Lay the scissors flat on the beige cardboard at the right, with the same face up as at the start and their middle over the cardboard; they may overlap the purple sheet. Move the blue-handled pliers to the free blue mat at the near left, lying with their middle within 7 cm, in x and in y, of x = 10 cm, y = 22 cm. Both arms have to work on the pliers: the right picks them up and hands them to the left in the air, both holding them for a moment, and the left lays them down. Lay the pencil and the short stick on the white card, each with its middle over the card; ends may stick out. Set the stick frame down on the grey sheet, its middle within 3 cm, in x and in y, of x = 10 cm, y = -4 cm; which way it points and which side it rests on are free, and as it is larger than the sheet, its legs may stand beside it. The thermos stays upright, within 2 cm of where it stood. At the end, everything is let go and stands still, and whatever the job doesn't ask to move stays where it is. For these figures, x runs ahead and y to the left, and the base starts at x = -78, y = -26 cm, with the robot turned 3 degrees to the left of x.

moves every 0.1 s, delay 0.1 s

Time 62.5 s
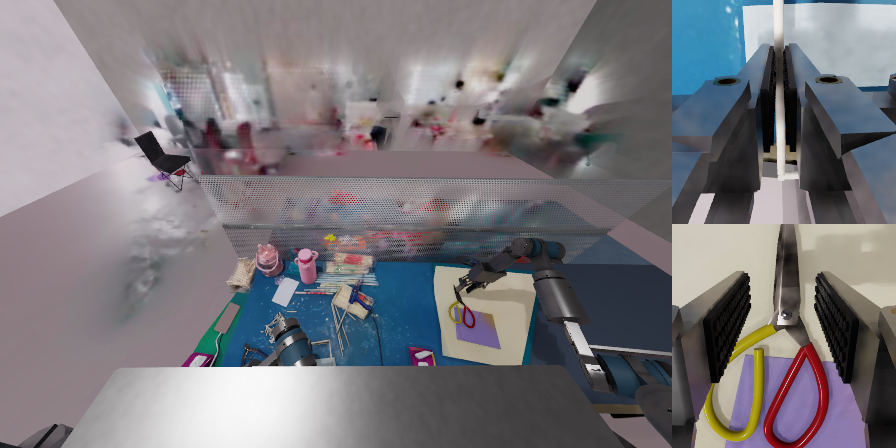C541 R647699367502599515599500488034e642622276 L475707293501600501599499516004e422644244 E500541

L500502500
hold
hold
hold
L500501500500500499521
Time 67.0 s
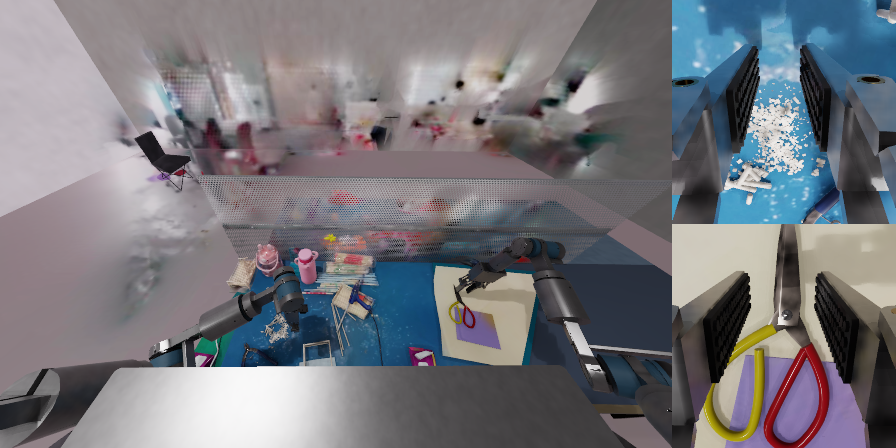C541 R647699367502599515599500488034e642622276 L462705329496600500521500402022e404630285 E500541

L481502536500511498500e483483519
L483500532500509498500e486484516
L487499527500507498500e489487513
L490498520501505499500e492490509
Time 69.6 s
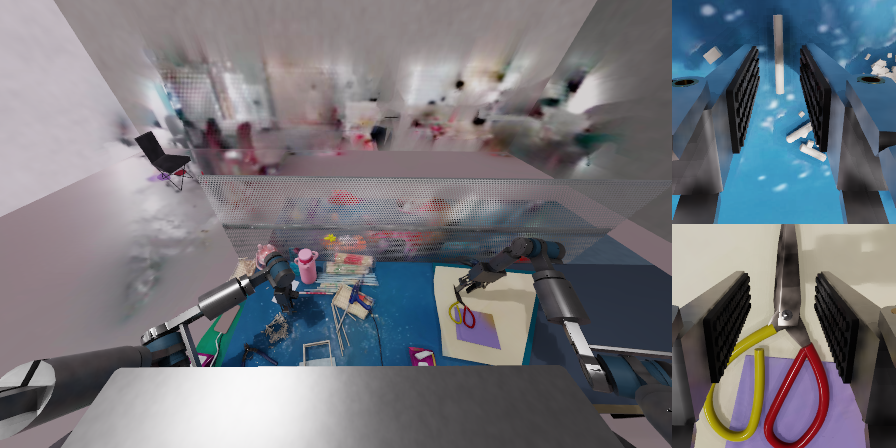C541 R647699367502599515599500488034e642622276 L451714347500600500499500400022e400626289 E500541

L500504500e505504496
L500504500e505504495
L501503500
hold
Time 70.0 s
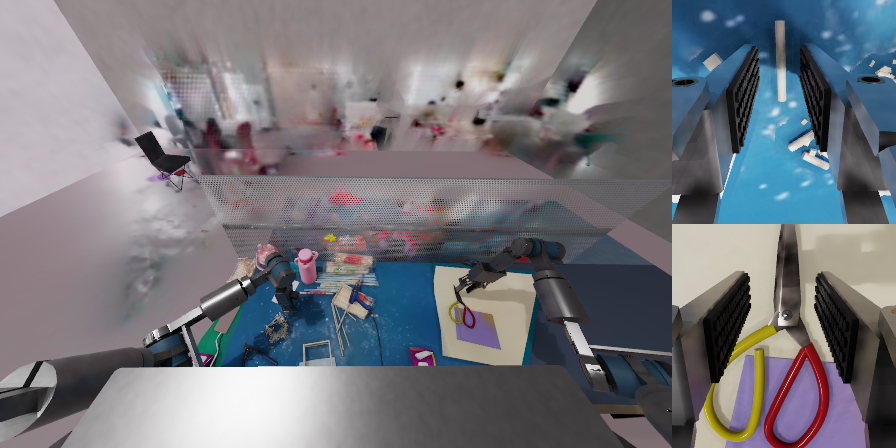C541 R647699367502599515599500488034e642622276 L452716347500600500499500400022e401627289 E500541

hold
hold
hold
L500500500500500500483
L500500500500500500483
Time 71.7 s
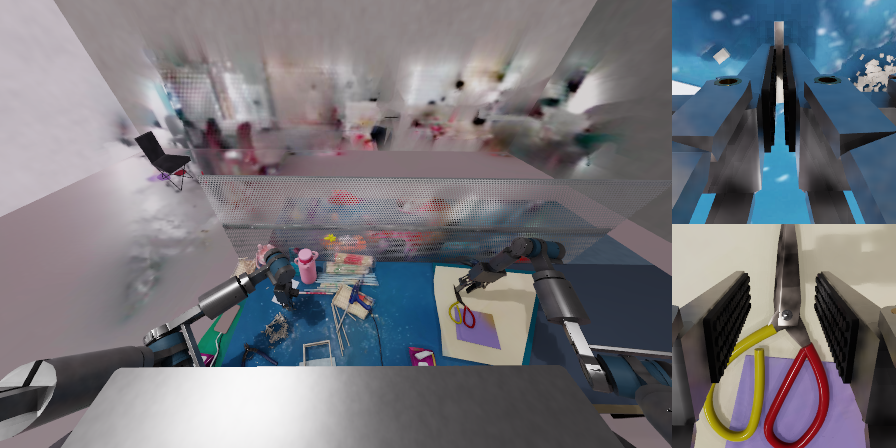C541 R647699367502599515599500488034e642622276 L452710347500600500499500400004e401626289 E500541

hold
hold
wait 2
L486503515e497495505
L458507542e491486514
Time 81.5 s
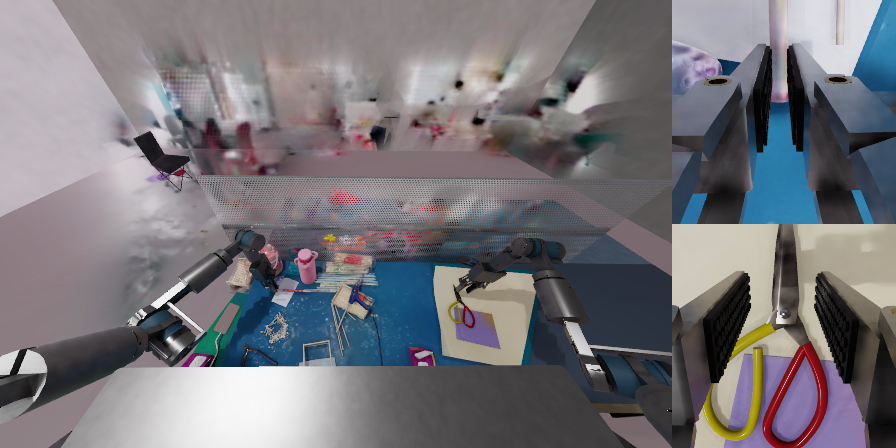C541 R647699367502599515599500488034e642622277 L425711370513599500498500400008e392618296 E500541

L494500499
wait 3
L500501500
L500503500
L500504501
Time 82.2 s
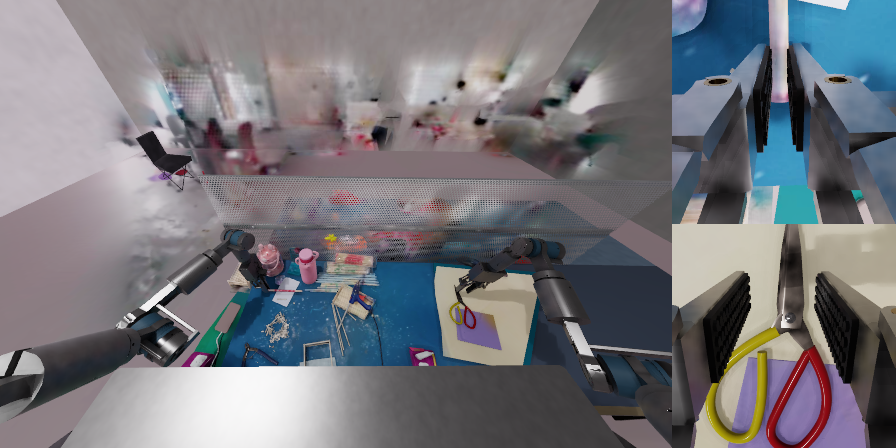C541 R647699367502599515599500488034e642622276 L419711370513599500498500400008e388618294 E500541

L500505501
L500504500
L500504500
L500505500
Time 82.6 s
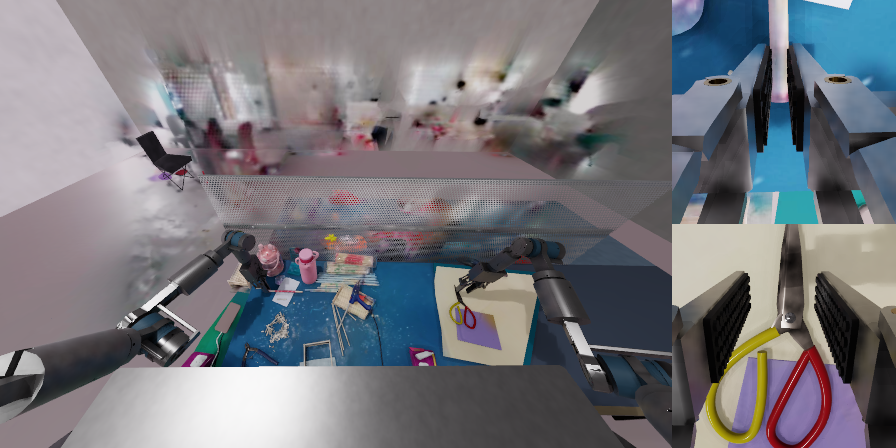C541 R647699367502599515599500488034e642622276 L419712370514599500499500400008e389618294 E500541

L500504500
L500504501
L500503500
hold
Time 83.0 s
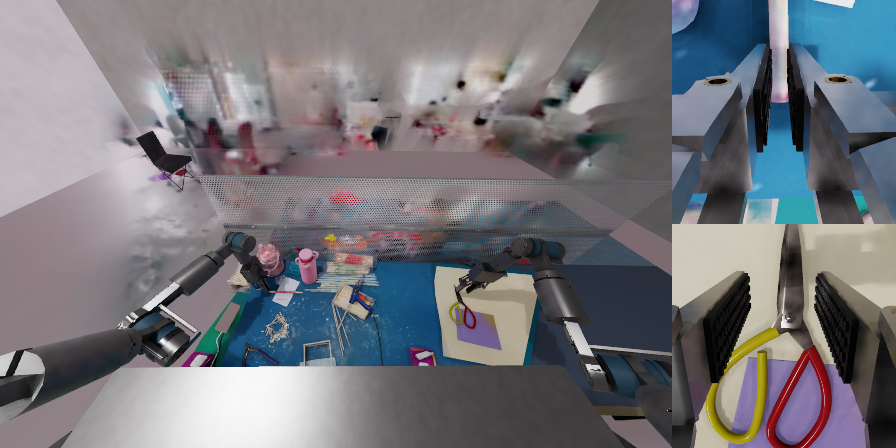C541 R647699367502599515599500488034e642622276 L419714370514599499499500400008e389618295 E500541

hold
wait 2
L500500500500500500516
L500500501500500500516
L500500500500500500511
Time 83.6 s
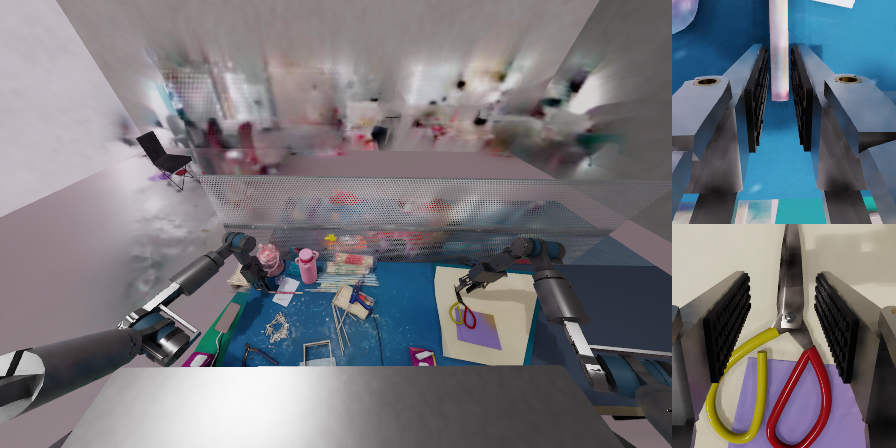C541 R647699367502599515599500488034e642622276 L419714370514599499499500400017e389618294 E500541

hold
hold
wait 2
L501494500
L500488500
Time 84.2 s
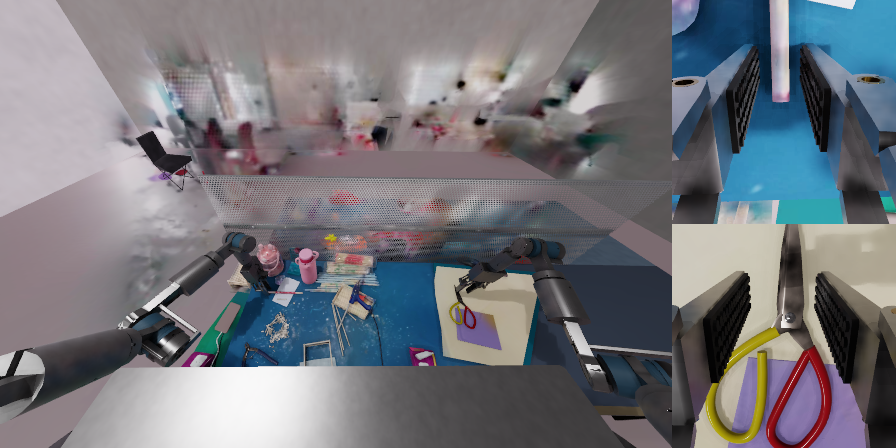C541 R647699367502599515599500488034e642622276 L420714370514599500498500400022e389618294 E500541

L500487501
L500487500
L500491500
L500491500
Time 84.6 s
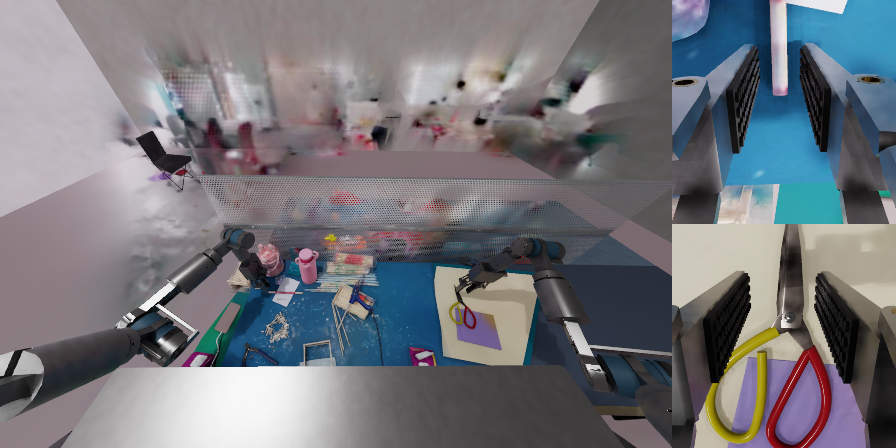C541 R647699367502599515599500488034e642622276 L420709369513599500498500400022e388618295 E500541

L500488500
L500486501
L500486500
L500491500
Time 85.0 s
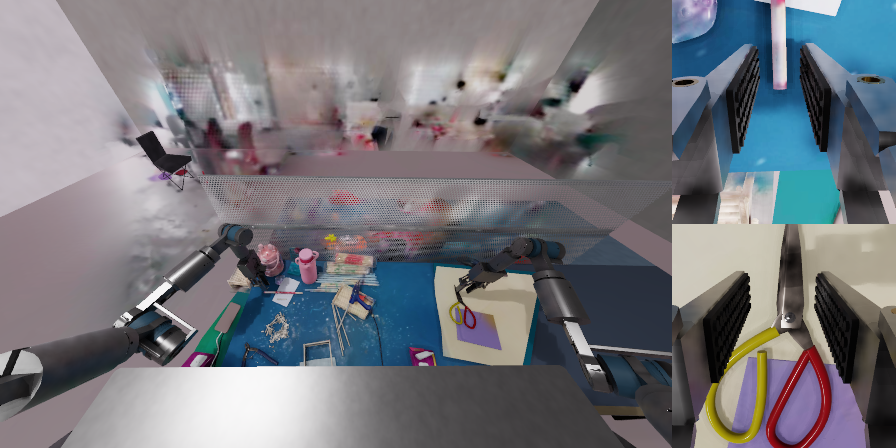C541 R647699367502599515599500488034e642622276 L420704369513599500498500400022e387617295 E500541

L500497500
hold
hold
hold
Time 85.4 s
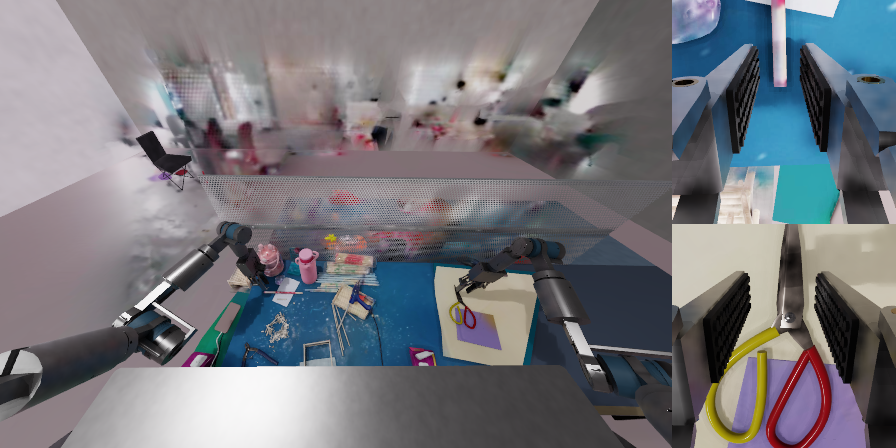C541 R647699367502599515599500488034e642622276 L420702369513599500498500400022e387617295 E500541

hold
hold
hold
hold
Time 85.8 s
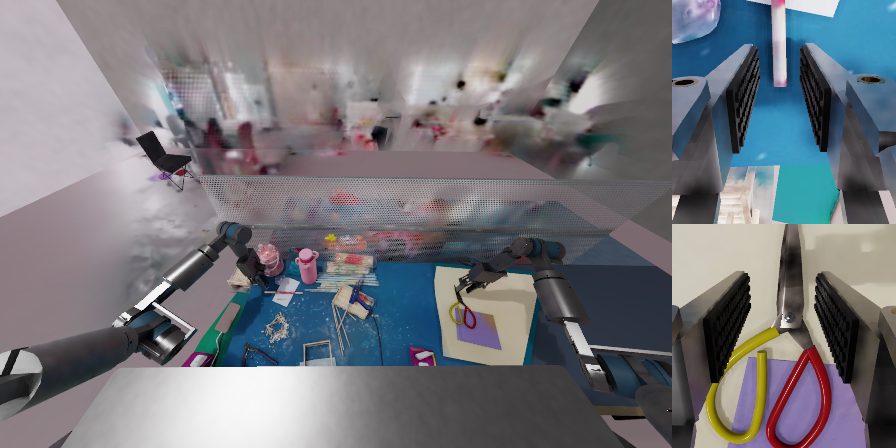C541 R647699367502599515599500488034e642622276 L420702369513599500498500400022e387617295 E500541

hold
hold
hold
hold
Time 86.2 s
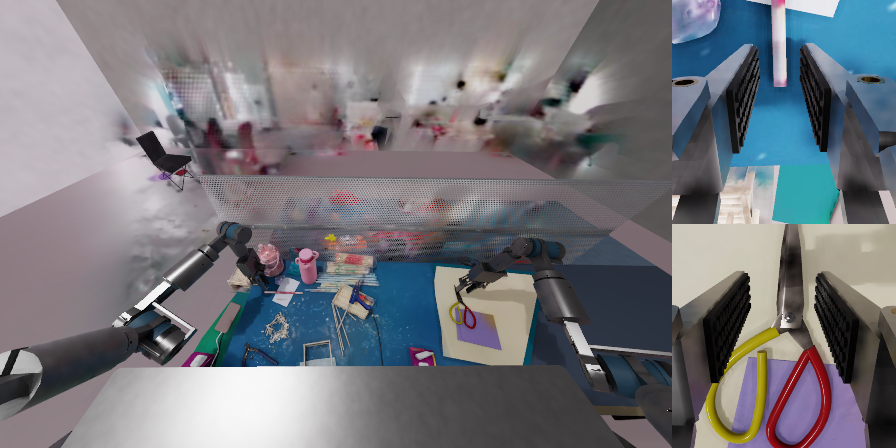C541 R647699367502599515599500488034e642622276 L420702369513599500498500400022e387617295 E500541

hold
hold
hold
hold
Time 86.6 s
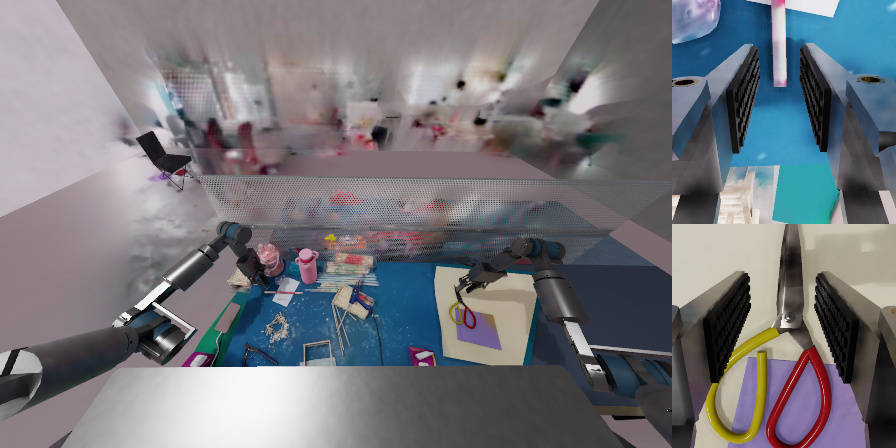C541 R647699367502599515599500488034e642622276 L420702369513599500498500400022e387617295 E500541

done
